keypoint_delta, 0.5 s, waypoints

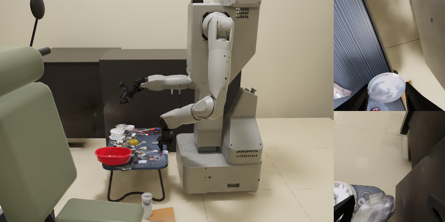R -337 700 2155, -78 63 6, -7 -18 98, 89. L -8 931 1787, 0 100 0, 96 0 -27, 45. Base. Head 0 75. Camera 943, 0 34 94, 100 0 0

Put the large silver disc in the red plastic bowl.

R500500500499500504500501496 L501433503503498503514501503 B500500500
